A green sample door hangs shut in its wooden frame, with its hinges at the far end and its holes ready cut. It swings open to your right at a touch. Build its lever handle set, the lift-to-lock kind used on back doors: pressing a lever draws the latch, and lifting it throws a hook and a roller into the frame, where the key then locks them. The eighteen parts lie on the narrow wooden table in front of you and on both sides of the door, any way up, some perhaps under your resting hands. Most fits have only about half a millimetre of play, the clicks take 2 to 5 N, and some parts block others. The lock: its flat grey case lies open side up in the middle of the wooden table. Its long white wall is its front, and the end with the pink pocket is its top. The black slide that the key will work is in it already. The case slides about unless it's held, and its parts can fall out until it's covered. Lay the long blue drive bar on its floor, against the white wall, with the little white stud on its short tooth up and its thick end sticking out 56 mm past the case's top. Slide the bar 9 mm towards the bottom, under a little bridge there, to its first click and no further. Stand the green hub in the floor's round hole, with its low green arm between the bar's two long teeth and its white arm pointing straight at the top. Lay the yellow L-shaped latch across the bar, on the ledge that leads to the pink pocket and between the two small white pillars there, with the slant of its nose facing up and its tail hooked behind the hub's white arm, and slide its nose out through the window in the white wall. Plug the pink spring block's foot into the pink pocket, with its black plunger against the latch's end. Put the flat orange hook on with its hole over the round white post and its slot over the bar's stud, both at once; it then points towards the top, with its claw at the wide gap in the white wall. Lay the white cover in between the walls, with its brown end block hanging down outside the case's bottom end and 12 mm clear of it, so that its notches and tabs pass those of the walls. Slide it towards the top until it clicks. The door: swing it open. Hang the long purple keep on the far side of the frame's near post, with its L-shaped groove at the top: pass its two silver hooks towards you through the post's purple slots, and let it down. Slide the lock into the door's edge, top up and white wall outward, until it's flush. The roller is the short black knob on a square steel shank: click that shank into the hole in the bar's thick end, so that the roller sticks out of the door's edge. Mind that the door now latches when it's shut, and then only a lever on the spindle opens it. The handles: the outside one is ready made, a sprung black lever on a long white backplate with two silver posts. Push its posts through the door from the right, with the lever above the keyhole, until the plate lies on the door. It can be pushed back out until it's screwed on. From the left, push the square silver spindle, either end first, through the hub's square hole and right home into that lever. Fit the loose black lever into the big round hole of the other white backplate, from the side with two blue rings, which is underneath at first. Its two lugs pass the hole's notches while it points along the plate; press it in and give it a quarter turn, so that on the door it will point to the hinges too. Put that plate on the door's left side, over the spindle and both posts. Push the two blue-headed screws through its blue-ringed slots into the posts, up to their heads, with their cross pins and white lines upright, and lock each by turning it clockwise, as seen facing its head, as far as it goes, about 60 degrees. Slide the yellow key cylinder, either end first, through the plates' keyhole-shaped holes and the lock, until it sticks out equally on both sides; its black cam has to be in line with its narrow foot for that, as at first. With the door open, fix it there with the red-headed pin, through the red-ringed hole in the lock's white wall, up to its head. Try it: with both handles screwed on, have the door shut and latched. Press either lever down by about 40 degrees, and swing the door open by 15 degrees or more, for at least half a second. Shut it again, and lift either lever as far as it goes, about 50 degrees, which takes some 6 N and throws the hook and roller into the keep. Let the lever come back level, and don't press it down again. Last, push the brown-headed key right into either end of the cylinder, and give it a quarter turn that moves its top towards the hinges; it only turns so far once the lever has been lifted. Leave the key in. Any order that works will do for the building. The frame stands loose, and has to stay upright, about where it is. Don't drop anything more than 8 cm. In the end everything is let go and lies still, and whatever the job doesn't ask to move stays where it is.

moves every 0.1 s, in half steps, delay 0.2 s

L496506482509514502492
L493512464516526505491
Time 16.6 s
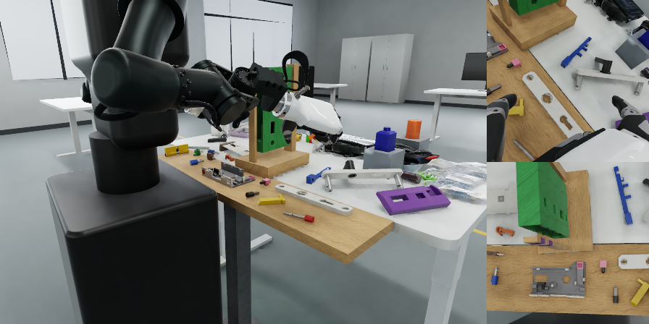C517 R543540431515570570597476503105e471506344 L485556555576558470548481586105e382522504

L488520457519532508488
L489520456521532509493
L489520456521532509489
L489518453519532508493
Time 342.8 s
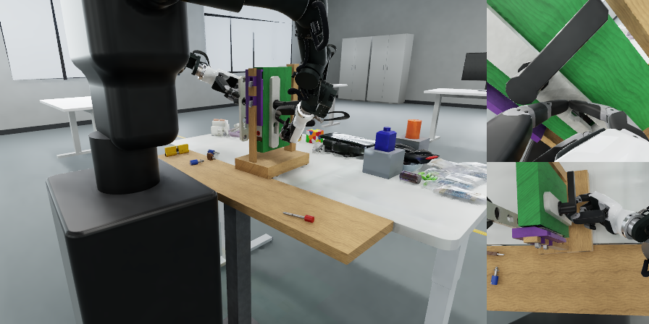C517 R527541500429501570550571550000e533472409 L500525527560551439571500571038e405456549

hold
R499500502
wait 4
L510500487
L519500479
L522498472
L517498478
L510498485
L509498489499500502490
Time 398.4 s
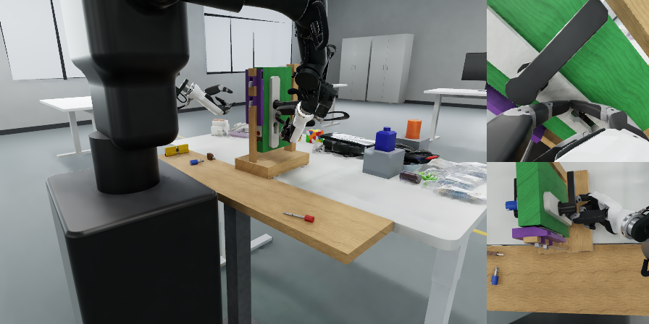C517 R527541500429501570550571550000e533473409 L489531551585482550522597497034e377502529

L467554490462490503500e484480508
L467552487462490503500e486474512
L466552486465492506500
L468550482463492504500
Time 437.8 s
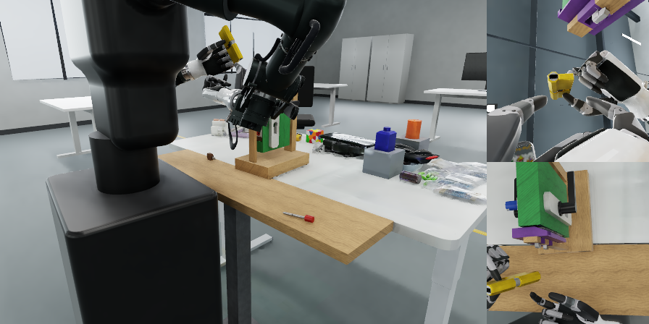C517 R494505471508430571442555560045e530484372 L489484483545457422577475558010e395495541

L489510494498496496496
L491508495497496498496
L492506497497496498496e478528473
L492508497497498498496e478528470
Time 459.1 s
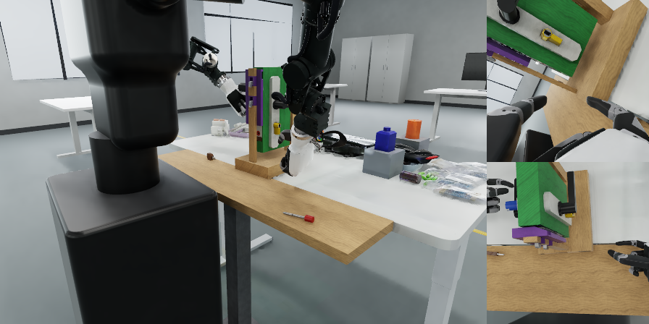C517 R531559464457520588554584507044e536469384 L516531530571500429535587535034e416473547

R510514455499476472496e497498478
R512518449497478472500
R511516450497478472500 Le507484501
R512514456498476470500 Le507482501
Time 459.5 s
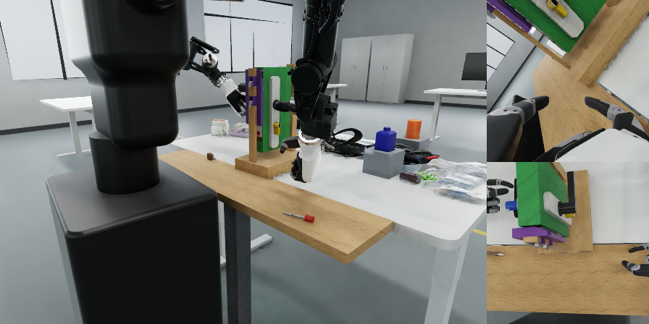C517 R532562454447531579568571518039e536468381 L516531530571500429535587535034e416473548

R513514454499476469500
R513516454498476470500
R512516453498478470494
R512516453498478470494
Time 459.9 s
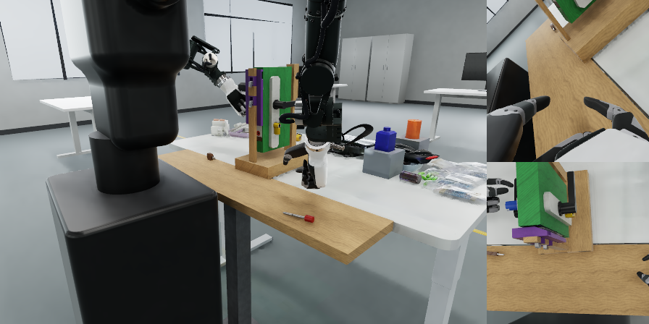C517 R534565444441545567578555531038e535467379 L516530530571500429535587535034e417471548

R510518452498476470500
R512518453498476470500
R512516453497476472500 Le507486501
R510516452497476472500e493508474 Le507486501
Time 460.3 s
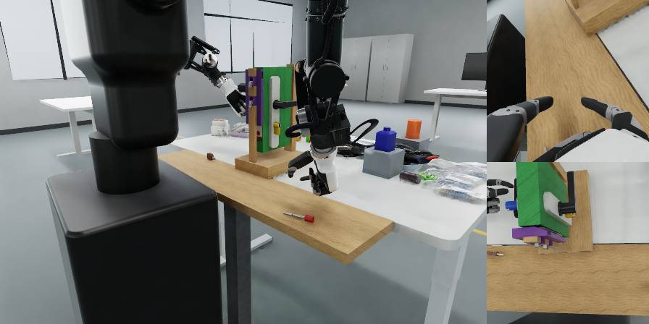C517 R535569435441559556581538545032e535467377 L516531530571500429535587535034e417471548

R512516453498476470500e491512470
R510522442497478472500
R508522445497478472500
R508520451498476470500
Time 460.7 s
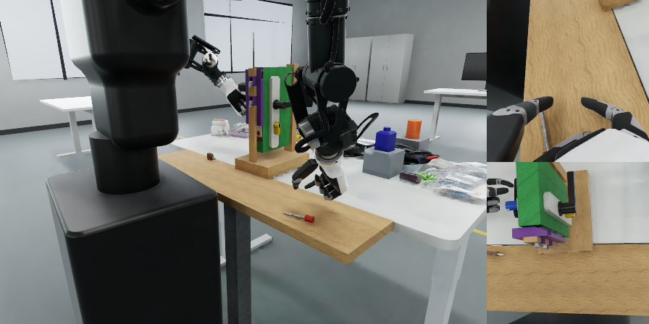C517 R537572425446571544577522559032e534469373 L516530530571500429535587535034e418469548

R507516455497478472500e488514470
R508514461497482478500e486512466
R508516458496490482500
R504510475497494490500
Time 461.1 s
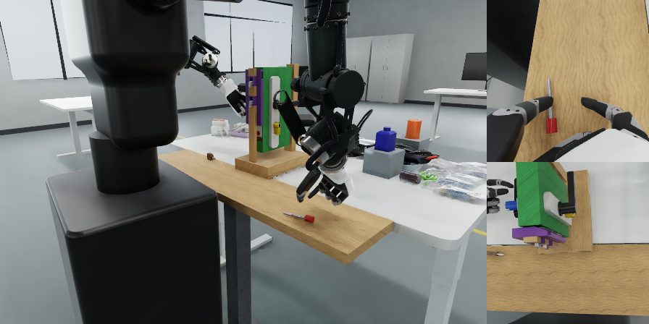C517 R538575417455582535569507572032e532471369 L516531530571500429535587535035e418469547

R502506484498494493500 Le506488499
R504506485499492492500e489508476 Le506488499
R504506485499492492500e485508470
R502512471496496492500
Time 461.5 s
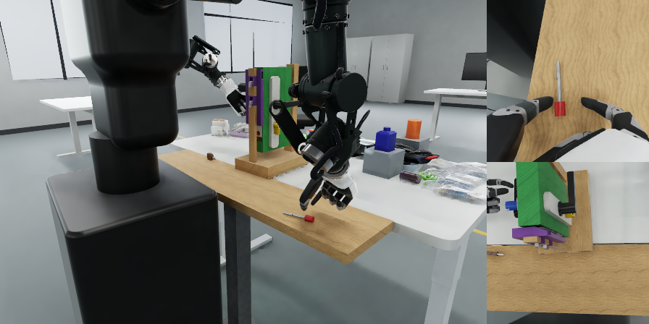C517 R539577413459586531564502577032e531472367 L516531530571500430535587535035e419469547

R502508478498496493500
R504504488499496494500
R503504487498496493500e487506477
R503504490498496493500e484506475
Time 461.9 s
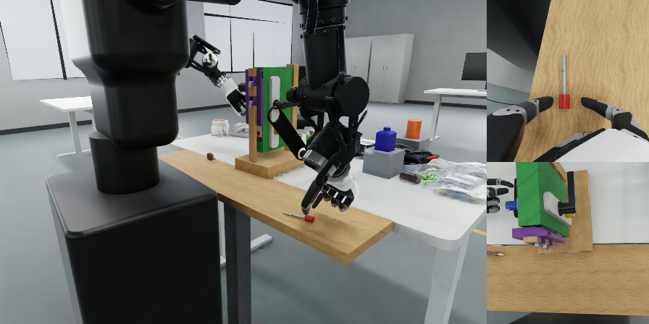C517 R539578409463588529561500579032e529474363 L516531530571500429535587535035e419468547

R498508480
R499506489
hold
hold
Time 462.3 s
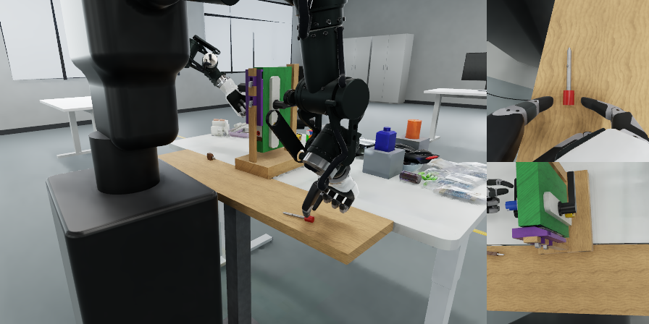C517 R539579408465590527559499581032e527474360 L516531530571500429535587535035e419468547

R503498502
R503498502
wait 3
L504500498
L508500493
L509500492
L511498493
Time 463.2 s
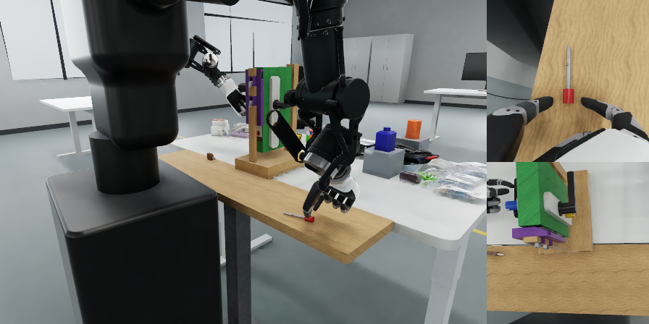C517 R539579408465590527559499581031e527474360 L516531529571500429535587535035e419468547

L510498490
L512498491
L510500490
L511500493
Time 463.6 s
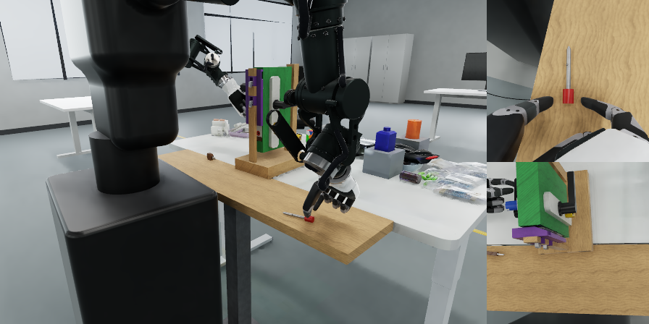C517 R539579408465590527559499581031e527474360 L518531527571500429535587535035e421468547

L511500493
L511498493
L511498493
L511498493
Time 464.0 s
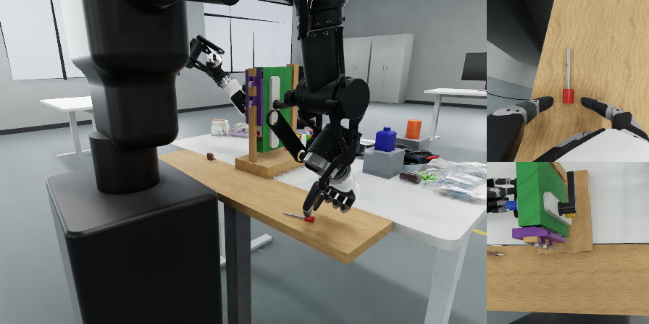C517 R539579408465590527559499581031e527474360 L520531526571500429535587535035e422469546

L507498495
hold
hold
hold
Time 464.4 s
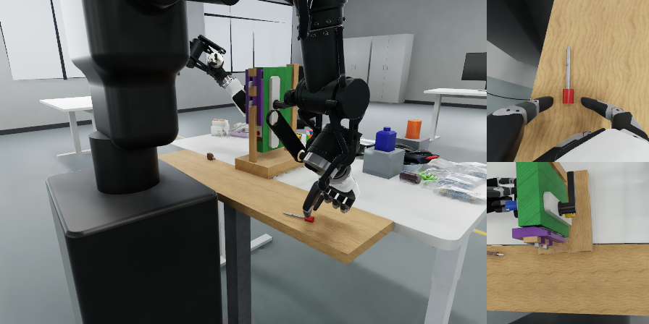C517 R539579408465590527559499581031e527474360 L522531524571500429535587535035e424469546

L503504505
L507510508
L507516511
L505518509
L502522507498498503500
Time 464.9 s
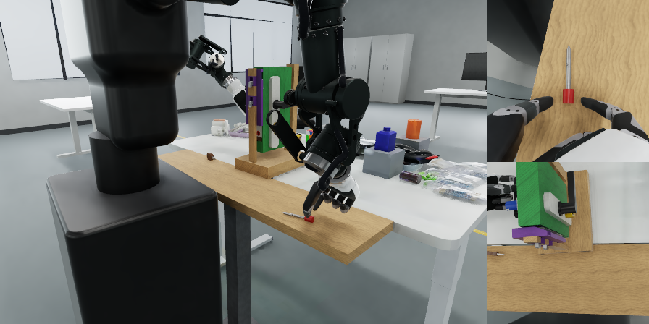C517 R539579408465590527559499581031e527474360 L523531525571500429535587535035e425470545

L499526504495498506500
L494530501493500509500
L494532501493500509500
L491538498494500511500
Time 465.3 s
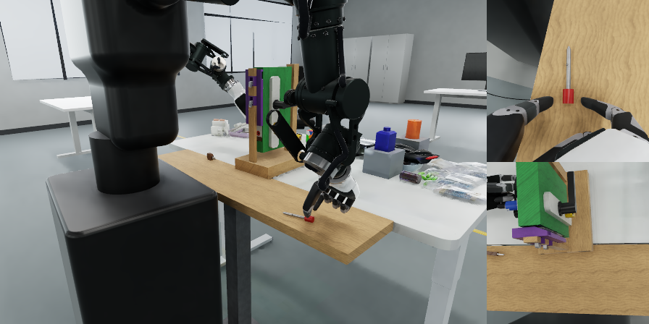C517 R539579408465590527559499581031e527474360 L524534526571499430533588533035e427472544

L488538499493500512500e517506491
L485536496493500512500e517504491
L485534496496502512500
L487528497497502508500
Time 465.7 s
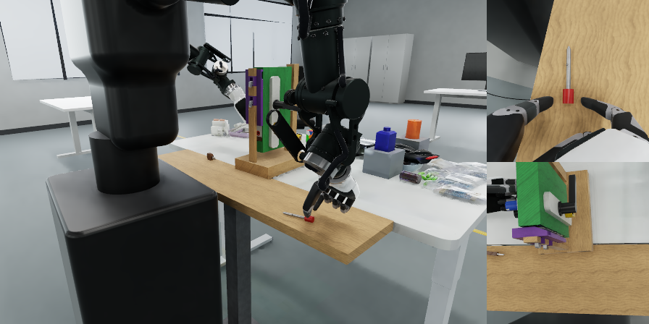C517 R539579408465590527559499581031e527474360 L524539526572499430529592528035e430474543

L487528497497500508500
L485528496495500509500
L485528496497500510500
L485526496498500509500e509498495
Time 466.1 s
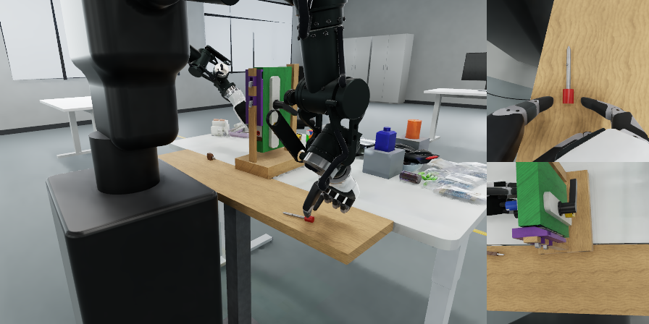C517 R539579408465590527559499581031e527474360 L523542525571499430526593524035e431475542

L484526495497500508500e511496496
L485522496499502507500
L490516500
L492512501
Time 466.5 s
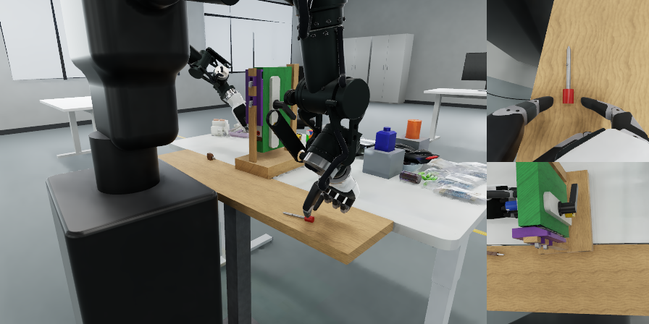C517 R539579408465590527559499581031e527474360 L522544524571499430523595522035e433475541

L490512500
L490512500
L490512500
L492512501
